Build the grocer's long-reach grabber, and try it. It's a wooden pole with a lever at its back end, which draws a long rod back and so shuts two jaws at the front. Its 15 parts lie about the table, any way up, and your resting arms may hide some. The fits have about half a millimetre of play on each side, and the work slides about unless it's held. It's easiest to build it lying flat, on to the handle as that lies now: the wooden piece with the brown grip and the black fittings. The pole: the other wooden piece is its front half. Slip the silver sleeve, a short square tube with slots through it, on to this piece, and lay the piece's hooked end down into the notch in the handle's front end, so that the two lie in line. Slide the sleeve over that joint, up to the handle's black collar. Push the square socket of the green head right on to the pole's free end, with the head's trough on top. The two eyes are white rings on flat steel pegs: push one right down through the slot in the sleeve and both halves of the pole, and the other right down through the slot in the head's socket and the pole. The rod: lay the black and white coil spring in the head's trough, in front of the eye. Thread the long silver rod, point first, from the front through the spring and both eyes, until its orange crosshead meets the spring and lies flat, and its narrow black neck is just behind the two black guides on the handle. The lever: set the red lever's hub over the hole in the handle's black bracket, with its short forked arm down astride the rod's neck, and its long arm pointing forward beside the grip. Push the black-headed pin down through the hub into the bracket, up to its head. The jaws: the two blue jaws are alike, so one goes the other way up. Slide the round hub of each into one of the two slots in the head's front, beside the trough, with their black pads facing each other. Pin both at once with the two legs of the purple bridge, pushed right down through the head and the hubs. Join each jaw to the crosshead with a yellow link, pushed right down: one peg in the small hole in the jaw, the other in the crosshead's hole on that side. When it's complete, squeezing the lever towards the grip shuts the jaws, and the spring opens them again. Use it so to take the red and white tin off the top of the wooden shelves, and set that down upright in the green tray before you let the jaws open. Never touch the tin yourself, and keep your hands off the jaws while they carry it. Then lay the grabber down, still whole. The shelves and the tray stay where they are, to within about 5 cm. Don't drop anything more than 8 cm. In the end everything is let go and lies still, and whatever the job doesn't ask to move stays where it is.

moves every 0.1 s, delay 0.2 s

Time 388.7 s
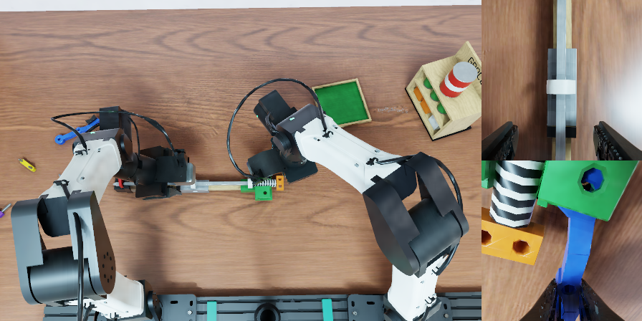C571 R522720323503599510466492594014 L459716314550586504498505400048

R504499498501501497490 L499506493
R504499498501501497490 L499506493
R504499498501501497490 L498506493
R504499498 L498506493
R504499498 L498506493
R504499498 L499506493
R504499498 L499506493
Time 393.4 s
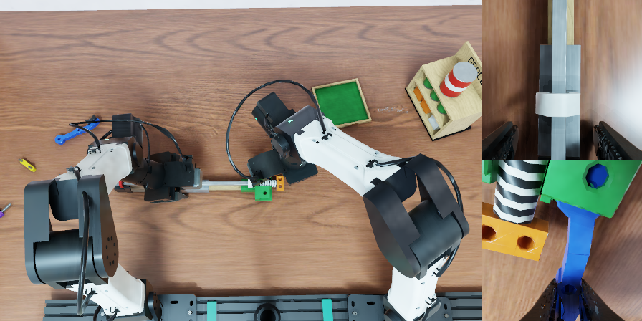C571 R523720322506599511467492594015 L461725314549587503498504400049

L500501498
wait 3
L500500500500500500460
L500500500500500500460
L500500500500500500472
L499500500500500500477
L500500500500500500477
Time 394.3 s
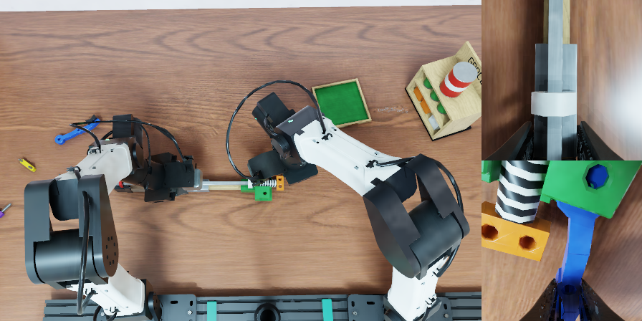C571 R523720322506599511467492594015 L461725314549587503498504400024

L500500500500500500477
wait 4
R499500501
R498500501501499500490
R495500502501498501490
R494500501501497501490
R494500502501497501490
R493500502502496501490
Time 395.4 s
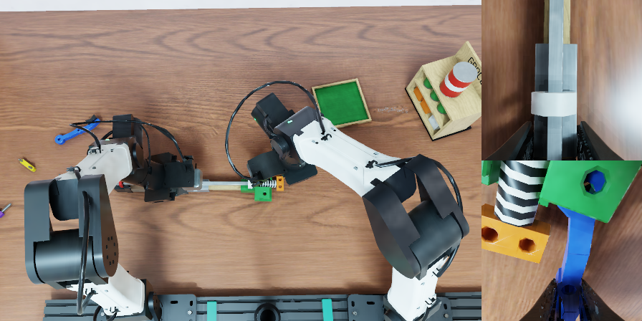C571 R523720322506599511466492594015 L461725314549587503498504400024

R495500503502497501490
R497500502
R498500502
R498499502
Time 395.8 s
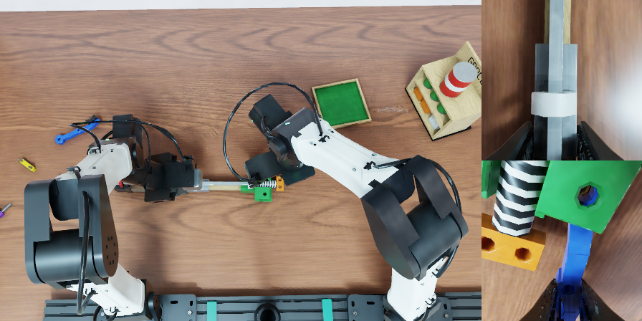C571 R521720322505599512465490593015 L461725314549587503498504400024

R498499502
R498499502
R498499502
R498499502
R498499502
R499499501
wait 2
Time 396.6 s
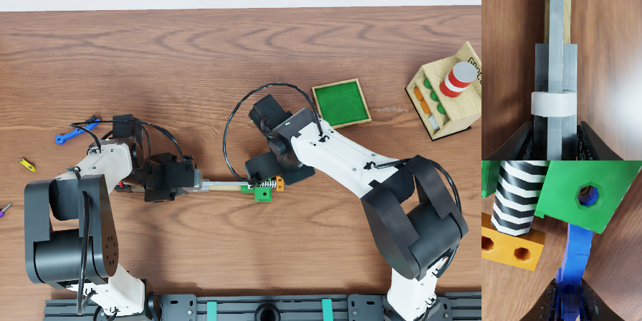C571 R521720322505599513464490593015 L461725314549587503498504400024

R499499501500500500524 L500500500500500500520
R499499501500500500524 L500500500500500500520
R499499501500500500518 L500500500500500500516
hold
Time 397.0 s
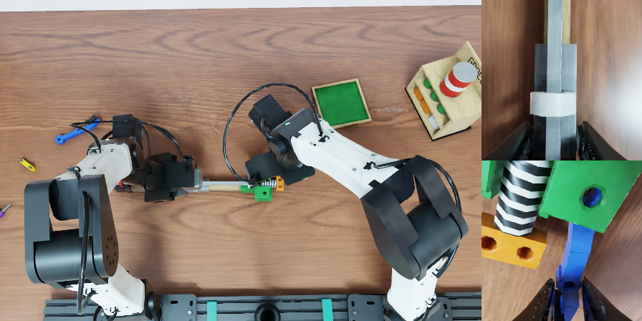C571 R521720322505599513463490592036 L461725314549587503498504400042

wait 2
R498496503 L497493505502499500500
R496492505501500501500 L495486509504499501500
R495486506 L491476511505499501500
R496481505502500502500 L489466513507499501500
R496474503 L479454522509498503500
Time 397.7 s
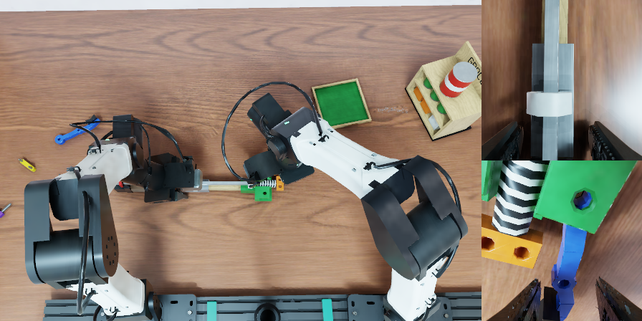C571 R520718323505599513463489592037 L461725312549587500498501400042

R496468501 L469448526510497504500
R496470501 L453449536509495508500
R496476501 L441451542509493512500
R497486501 L431454547508492516500
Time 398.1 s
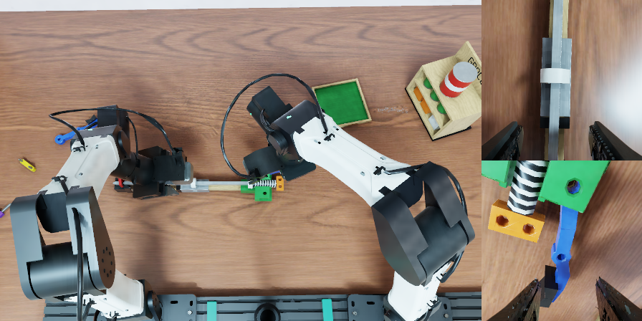C571 R520710322504599514463488592037 L454712315548588501502501400042

R497493502 L427460545504491517500
R497496502 L425472543502490518500
R498496502 L423480543502490518500
R498497501 L421494541500489518500
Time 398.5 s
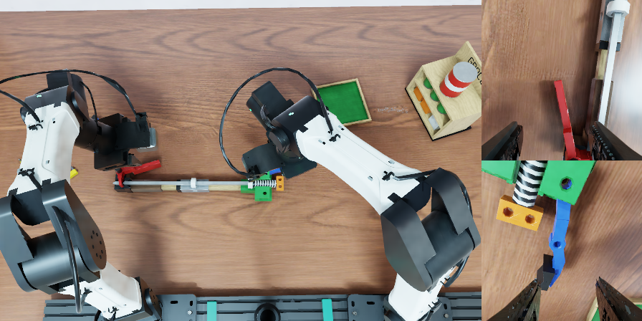C571 R520707323504599515463487592037 L434700330534594509512506401042

R498497501 L419504540499488519500
R498497501 L422511537499488518500
R498497501 L425512533498488517500
R498497501 L444516523497490513500
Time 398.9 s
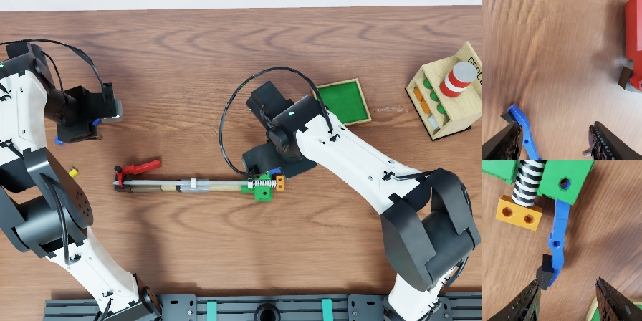C571 R520707323504599515463487592037 L410702344517598511521507402042

R498497501 L461521514497493509500
R498498501 L478524507497495505500
L485524506498496503500
L488516506500497502500
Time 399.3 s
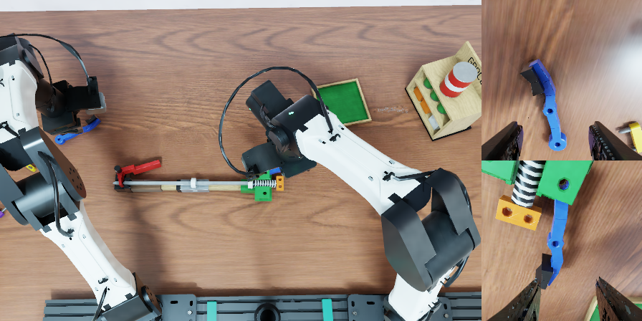C571 R520707323503599515463487592037 L399712348508600505526502403042

L490510504500497502500
L491503503501498502500
L492500502501498502500
L492499502
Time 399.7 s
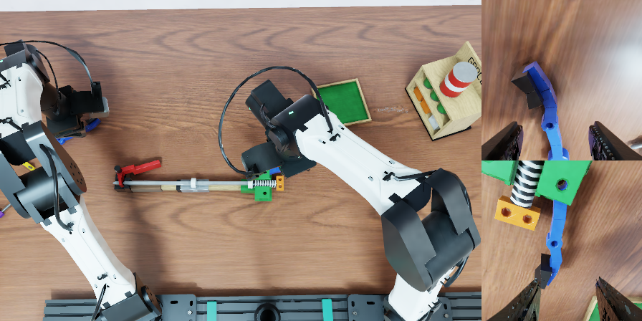C571 R519707323503599515463487592037 L398717349507600503527501404042

L492499502
L493499502
L493499502
L493499502
L493499502
L493499502
L493499502
L494498502
L494497502
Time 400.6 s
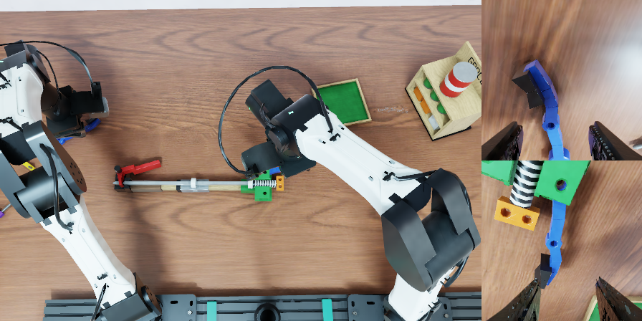C571 R519707323503599516463487592037 L398718349507600503527501404042

L495496503
L496497503
L497497503
L497496503
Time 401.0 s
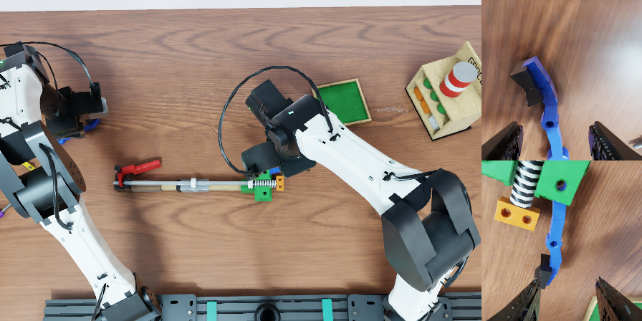C571 R519707323503599515463487592037 L397718349506600503528501404042

L497496502
L497496502
L497496502
L497496502
L497496502
L497497502
L498497502
L499498502
L500498502
L500498502
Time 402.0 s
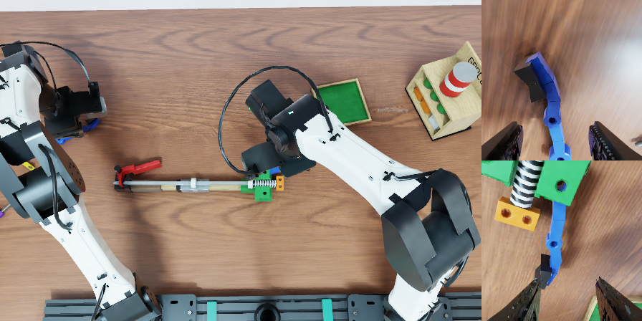C571 R519707323503599515463487592037 L396717350506600504528502404042

L500498501
hold
L499503502501500500509
L499507502501500500509
L500512501500500500505
L502516498
L503519495497500498500
L504519493496500498500
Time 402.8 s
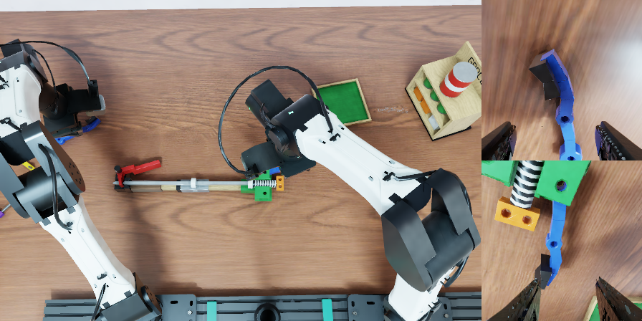C571 R519707323503599515463487592037 L395718352504600507528506404051

L505517492496500498500
L505516492497500498500
L505516492497500498500
L506516491496500498500
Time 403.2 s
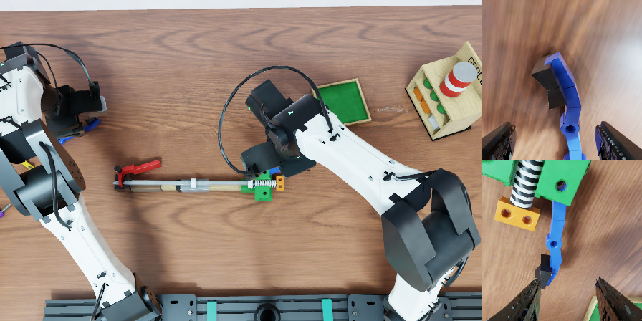C571 R519707323503599515463487592037 L395721353504600507528506404051

L506515491496500498500
L506515491496500498500
L506513491496500498500
L506512491496500498500
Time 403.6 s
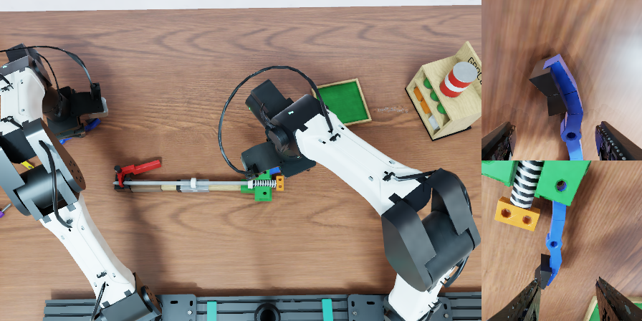C571 R519707323503599515463487592037 L395723353504600507528506404051

L506511491497500498500
L506510491497500498500
L506509491496500498500
L505508492497500498500
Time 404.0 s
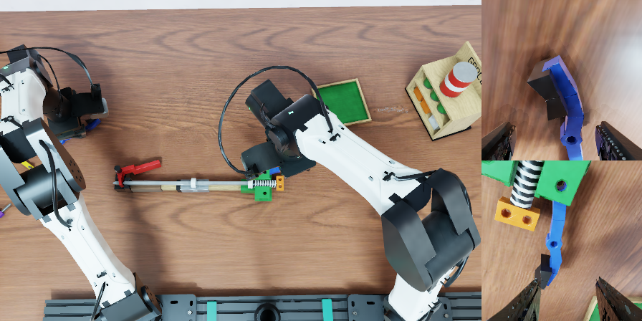C571 R519707323503599515463487592037 L395724352504600507528506404051

L505507493497500498500
L505508492497500498500
L505508492497500498500
L505507492497500498500
L505507492497500498500
L505507492497500498500
L505507492497500498500
L505507492497500498500
L505507493497500498500
L504505495
L503503498
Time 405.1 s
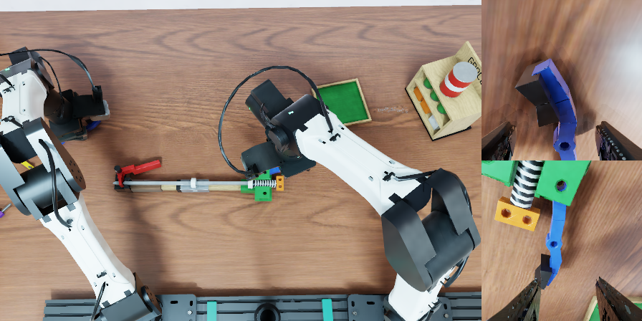C571 R519707323503599515463487592037 L395725351505600506528504404051

L502503498
L502503498
L502503498
L502503498
L502503498
L502503498
L502503498
L502503498
L502503498
L502503498
L502502499
L502501500499500499500
hold
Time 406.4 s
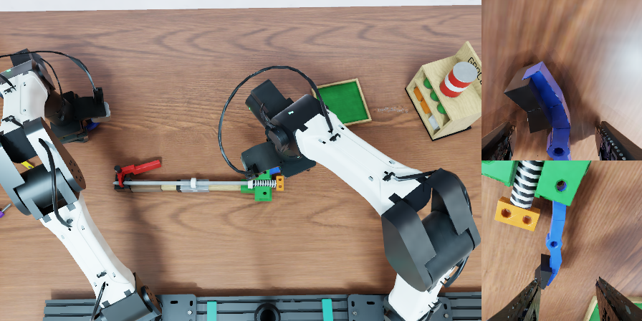C571 R519707323503599515463487592037 L396726351506600505529503404051

hold
L500498502
L500498502
L501499502
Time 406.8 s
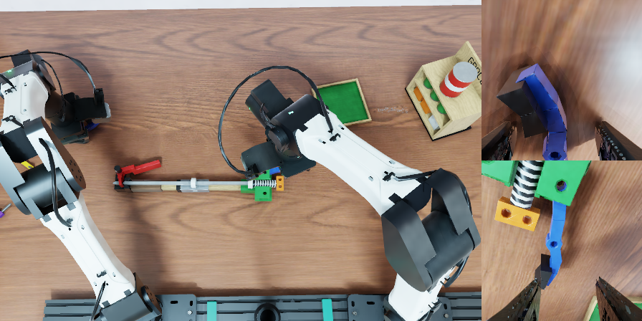C571 R519707323503599515463487592037 L396726350506600504529502404051

L501499502
L500498502
L501499502
L500499502
L500498502
L501498502
L501498502
L500498502
L500499502
L500498502
L501498502
L501499502
L500499502
L500499502
L501498502
L501498502
L500498502
L500499502
L500498502
L500498502
L500499502500500500460
L501499502500500500460
L500498503501500500469
L500498504501500500485
L500498504501500500485
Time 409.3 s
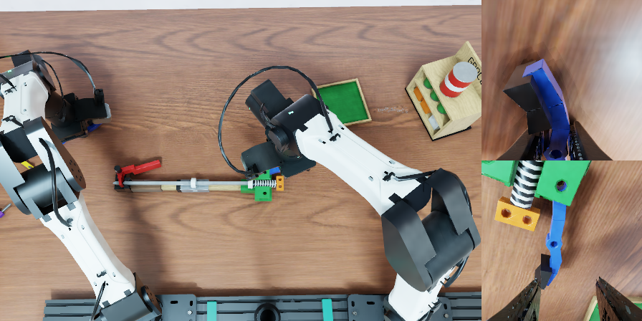C571 R519707323503599515463487592037 L396726350506600503529501404015

L500498504501500500486
R497500494503507500500 L497486509504500502490
R494500488506513500500 L495473513507500503490
R489500474512526500500 L494461514508500504490
R487498465518538501500 L494449516509501504490
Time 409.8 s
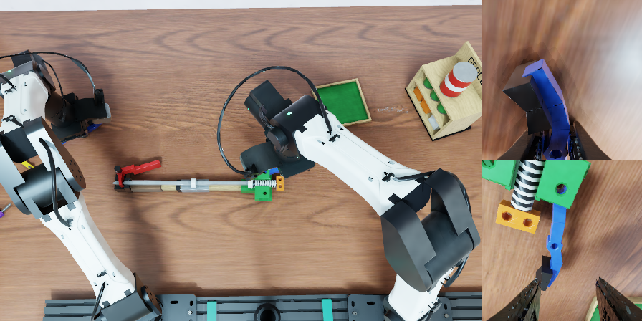C571 R517707321503599516466486593037 L396726350506600503529501404015

R486494462524547506500 L500442513509501504490
R487493464528552510500 L506438510510502504490
R491493466530554517500 L528444501510505504490
R491493468532555523500 L547453494510508503490
